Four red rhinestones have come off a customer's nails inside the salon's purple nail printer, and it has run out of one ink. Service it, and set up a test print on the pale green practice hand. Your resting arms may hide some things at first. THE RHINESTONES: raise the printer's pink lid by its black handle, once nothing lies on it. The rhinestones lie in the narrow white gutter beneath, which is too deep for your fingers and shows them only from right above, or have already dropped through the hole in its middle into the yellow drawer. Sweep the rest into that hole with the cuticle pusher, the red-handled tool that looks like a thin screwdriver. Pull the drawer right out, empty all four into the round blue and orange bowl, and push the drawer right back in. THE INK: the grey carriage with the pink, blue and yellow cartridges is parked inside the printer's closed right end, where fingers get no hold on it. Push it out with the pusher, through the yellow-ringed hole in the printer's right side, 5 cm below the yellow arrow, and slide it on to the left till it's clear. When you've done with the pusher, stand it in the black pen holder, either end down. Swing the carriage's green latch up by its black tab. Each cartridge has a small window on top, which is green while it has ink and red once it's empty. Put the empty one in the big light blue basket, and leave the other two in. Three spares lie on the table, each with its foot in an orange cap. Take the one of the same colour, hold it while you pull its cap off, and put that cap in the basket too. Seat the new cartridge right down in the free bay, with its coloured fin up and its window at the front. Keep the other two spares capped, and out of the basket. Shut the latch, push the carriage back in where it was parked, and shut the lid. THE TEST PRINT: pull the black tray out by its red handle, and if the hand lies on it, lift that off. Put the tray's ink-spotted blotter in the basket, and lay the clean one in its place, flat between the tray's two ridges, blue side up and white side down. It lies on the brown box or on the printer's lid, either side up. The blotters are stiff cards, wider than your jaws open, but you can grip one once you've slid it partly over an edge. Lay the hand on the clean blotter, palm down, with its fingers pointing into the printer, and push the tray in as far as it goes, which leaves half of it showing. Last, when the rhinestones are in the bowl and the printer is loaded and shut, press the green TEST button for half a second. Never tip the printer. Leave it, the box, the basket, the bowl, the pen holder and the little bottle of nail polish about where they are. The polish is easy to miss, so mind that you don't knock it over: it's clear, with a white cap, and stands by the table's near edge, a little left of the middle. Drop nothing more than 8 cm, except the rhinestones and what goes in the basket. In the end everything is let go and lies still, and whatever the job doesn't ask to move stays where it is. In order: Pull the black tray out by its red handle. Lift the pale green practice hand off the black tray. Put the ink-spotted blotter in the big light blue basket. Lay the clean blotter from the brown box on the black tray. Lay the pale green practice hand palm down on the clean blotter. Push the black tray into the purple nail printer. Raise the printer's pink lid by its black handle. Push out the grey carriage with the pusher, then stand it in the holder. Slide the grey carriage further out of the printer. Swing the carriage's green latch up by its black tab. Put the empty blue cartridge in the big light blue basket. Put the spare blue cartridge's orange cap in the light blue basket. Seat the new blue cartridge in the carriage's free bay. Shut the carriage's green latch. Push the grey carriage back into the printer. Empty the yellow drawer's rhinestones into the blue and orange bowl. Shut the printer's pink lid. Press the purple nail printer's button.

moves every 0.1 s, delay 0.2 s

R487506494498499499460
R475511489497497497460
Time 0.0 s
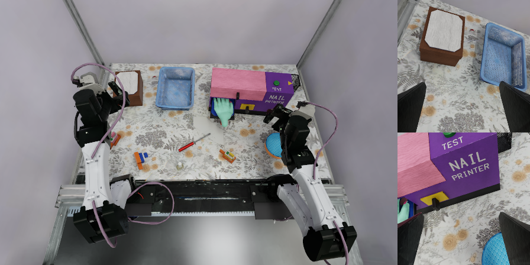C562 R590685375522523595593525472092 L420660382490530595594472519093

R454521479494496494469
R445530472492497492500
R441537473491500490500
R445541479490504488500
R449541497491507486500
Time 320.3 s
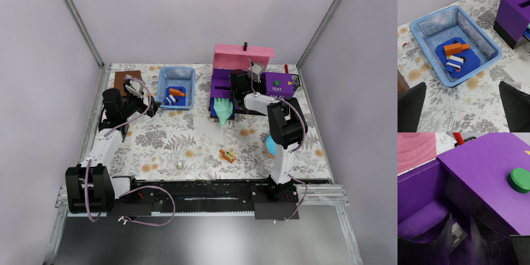C562 R586700423580513558559471425021 L455676394550522584585503448092

R504492492499504498500
R504493492499503498500
R504493492499503498500
R504493492500503498500
R503493492500503498500
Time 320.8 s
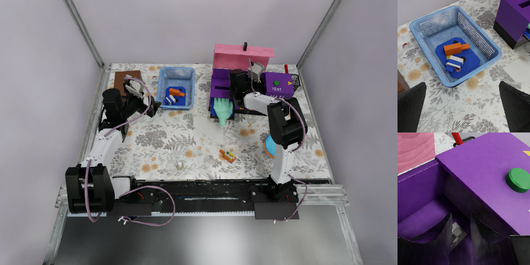C562 R586699422581513558559471424021 L455676394550522584585503448092

R504493492500503498500
R504493492500503498500
R504493492500503498500
R504493492500503498500
R492490488501502498518
R482486485501502499518
R470483480502500500513
R464480480504498502500
R464485468505488506500
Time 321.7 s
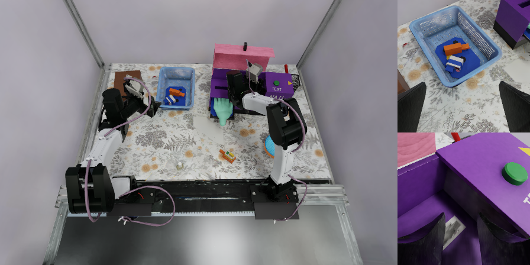C562 R583698420581512557558470424037 L455676394550522584585503448092

R468491456506480509500
R476500445505470512500
R474504447507463516500
R473518462505457518500
R470532473502453518500
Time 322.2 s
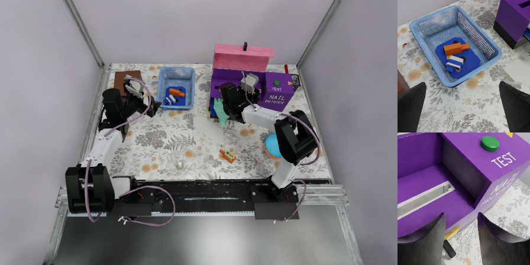C562 R574695403570514570571476434038 L455676394550522584585503448092

R471543487499454515500
R472548494497456513500
R475538508499465510500
R476528516501473508500
R476518523503480506500
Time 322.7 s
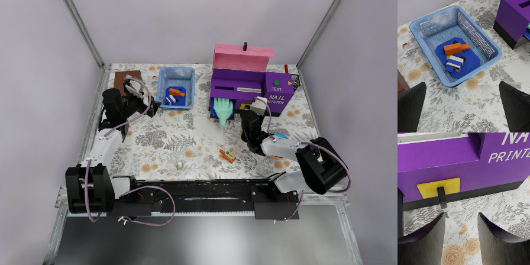C562 R572710390532525592595489470038 L455676394550522584585503448092

R481515523503485505500
R486509521504489504500
R489502522504491504500
R490497523505492503500
R491494525505492503500
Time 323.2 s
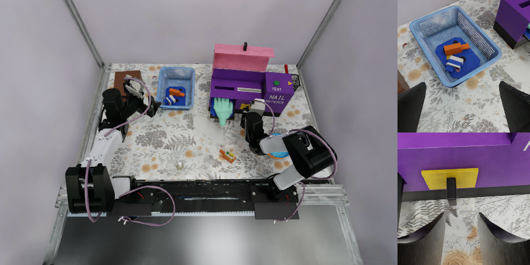C562 R569720396518529594598493484038 L455676394550522584585503448092

R491494524505493503500
R491496522504493503500
R490496517504493502500
R489495512504493502500
R489495508503493502500
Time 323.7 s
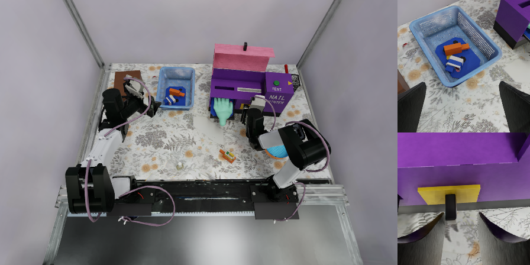C562 R570720402516528595599494485038 L455676394550522584585503448092

R489495507503494502500
R490495507503494502500
R491495507503494502500
R490495507503494502500
R490495507503494502500
R490495507503494502500
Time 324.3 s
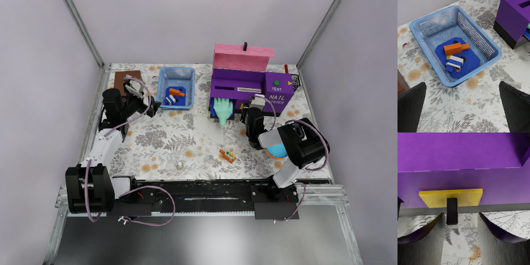C562 R570720403515528595599494486038 L455676394550522584585503448092

R491495507503494502500
R491495507503495502500
R491495507503495502500
R490495507503495502500
R490495507503495502500
R491495507503495502500
R491496506503495502500
R491496506503495502500
R488494508504493502500
R486493510505492502500
R485493511505491503500
R484493511505491503500
R485493510505492503500
R487493509504493502500
R491495507503495501500
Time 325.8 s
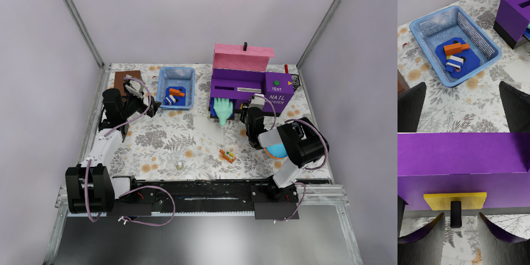C562 R569720404513526596599495488038 L455676394550522584585503448092

R494497505502496501500
R495498504501496501500
R495499503501497501500
R496500502
R496500502
R496500502
R496500502
R496500502
R496500502
R496500502500497501500
R495500502
R495500501
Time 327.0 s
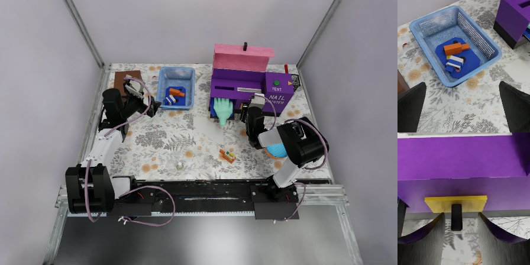C562 R569719405513526596599496488038 L455676394550522584585503448092

R496500501
R496499501
R496499501
R496500501
R496499501
R496500501
R496500501
R496500501501498500462
R496500501501498500462
R496500501501498500476
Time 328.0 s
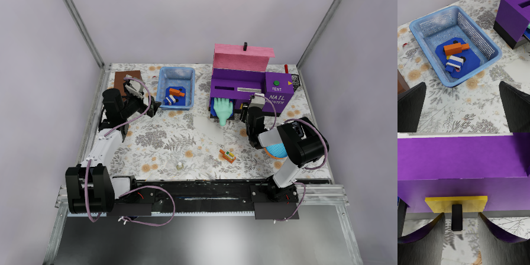C562 R569719405512526596599496488031 L455676394550522584585503448092

R499500501500500500489
R499500501500500500489
R499500501500500500489
R500499492501501500490
R501498484501502500490
R502501478500503500490
R503503474499504501490
R504505470498504500490
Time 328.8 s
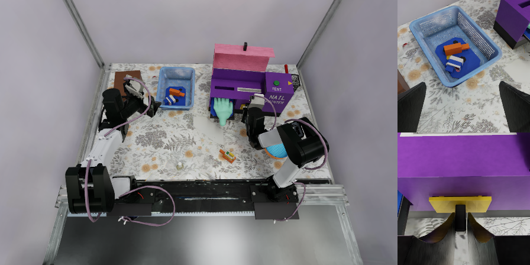C562 R568719404511525596599496490012 L455676394550522584585503448092

R504507466497504500490
R505507461496504499490
R505508461496504499490
R506508461496505499490
R507509462496505499490
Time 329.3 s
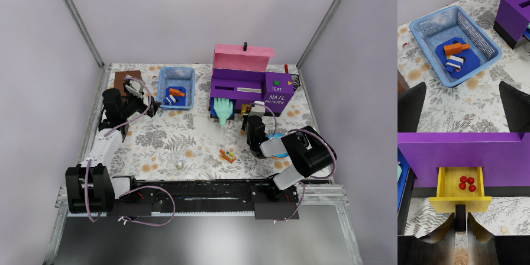C562 R567719393510526596599496490012 L455676394550522584585503448092

R509512460495506498490
R511515458494506496490
R515521455490507494490
R520525452487509492490
R518519465489508494490
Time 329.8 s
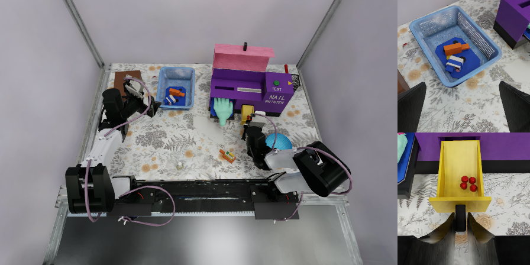C562 R567720380511528595599495490012 L455676394550522584585503448092

R515496474491512498490
R513477481492515501490
R511463481492517503490
R510456481492518504490
R512464479490517501490
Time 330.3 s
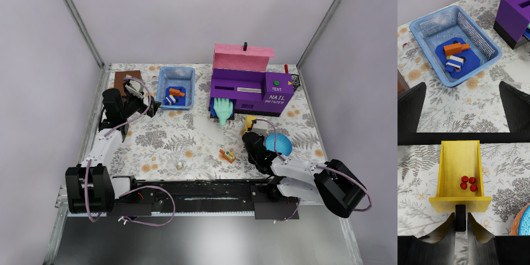C562 R569719370518537591598493483012 L455676394550522584585503448092

R512471480488516498490
R512483483491512496490
R513491488494509496490
R513500490497506496490
R510501495499504497490
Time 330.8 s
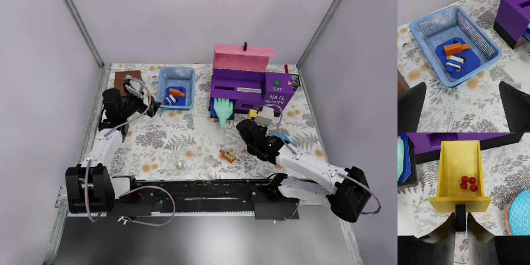C562 R567704367526546585596499471012 L455676394550522584585503448092

R506497498501503498490
R505496499501503498490
R505496499501503498490
R506496499501503498490
R505496499502502498490
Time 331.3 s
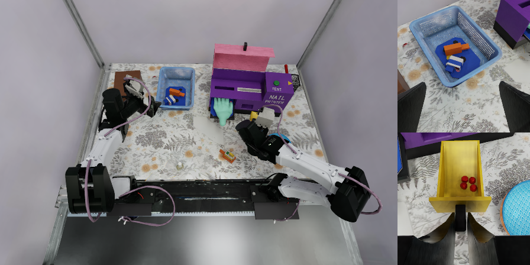C562 R568705365529548583595497469012 L455676394550522584585503448092

R505495499502502498490
R505495499502502498490
R505495499502503498490
R505495499502503498490
R505495499502502498490
R505495499501502498490
R506495499501502498490
R505495499502502498490
R516496479494505500490
R527497458486507501490
R536492444481510503490
R538488437479510505490
R538490434477509505490
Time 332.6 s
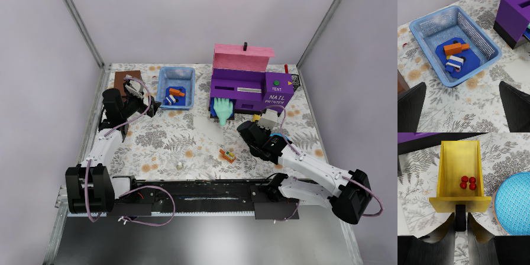C562 R571704360530553579594497466012 L455676394550522584585503448092

R538493432475508504490
R533493436474504504490
R528492441474501505490
R520494461474502507490
R513497479475502509490
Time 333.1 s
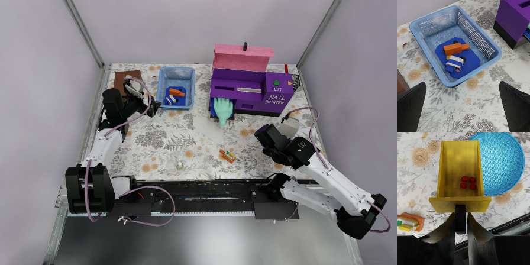C562 R581697340528572564591501459012 L455676394550522584585503448092

R508499492475500510490
R501501498476496511490
R498499498477494513490
R498497497478495515490
R499494498480496517490
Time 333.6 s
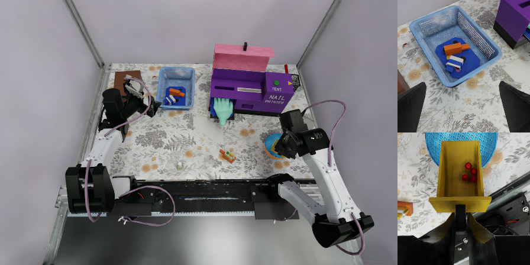C562 R588696335525589538585498447012 L455676394550522584585503448092

R500493499480497518490
R499492500481497519490
R499491500482497520490
R501491502482499521490
R503490502482500521490
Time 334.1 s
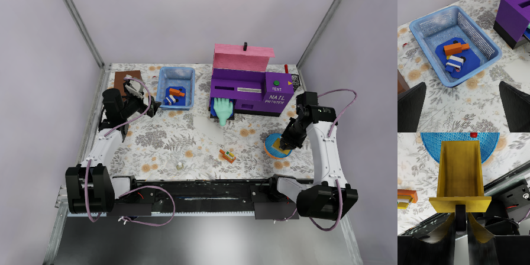C562 R590694339510598516583501445012 L455676394550522584585503448092

R502490503484500519490
R501491501486500517490
R495492494490499513490
R490491489492499510490
R488492487494499507490
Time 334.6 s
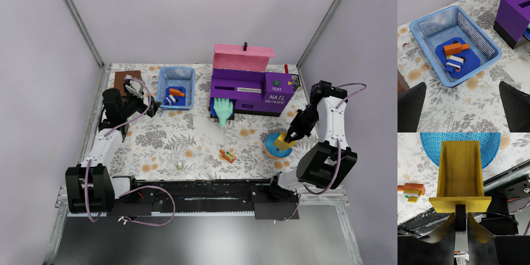C562 R596693346493600500580505441012 L455676394550522584585503448092

R488492488495500505490
R489493489496500505490
R490493489496500505490
R490493489496500505490
R490493489496500505490
R490493489496500505490
R490493489496500505490
R490493489496500504490
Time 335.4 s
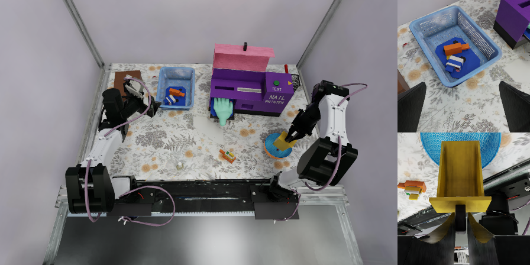C562 R596693346491600498580506441012 L455676394550522584585503448092

R492494491496500503490
R495496493497500502490
R496497496
R496498497
R497498497
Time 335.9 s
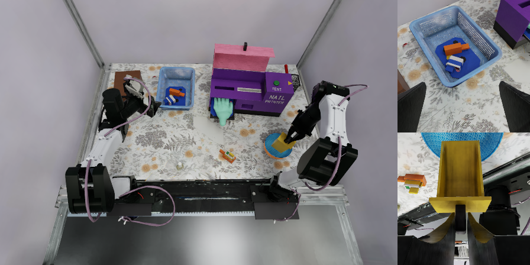C562 R594692344488599496580507441012 L455676394550522584585503448092

R497498497
R497498497
R497498497
R497498497
R497498497
R498499498
R498499499
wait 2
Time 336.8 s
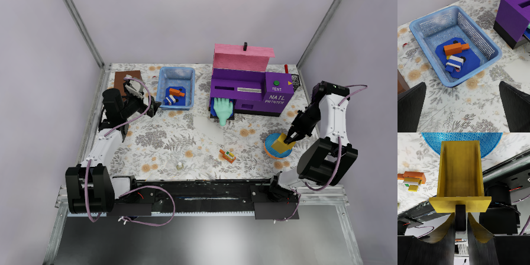C562 R594691343487599494580507440012 L455676394550522584585503448092

R500496502507499491490
R501493504514498481490
R496488509524494476490
R492486515531492474490
R490494522533491478490
R489503532533490481490
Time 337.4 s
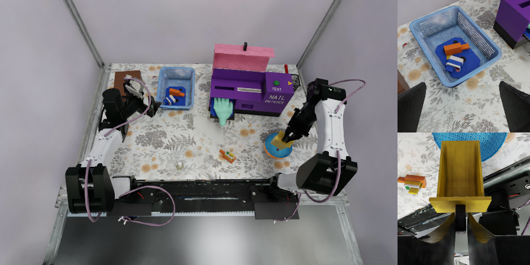C562 R590687343499600509585506448012 L455676394550522584585503448092

R491511540533490484490
R491513547534490485490
R491511552537489486490
R489508555540489487490
R486506556542489488490
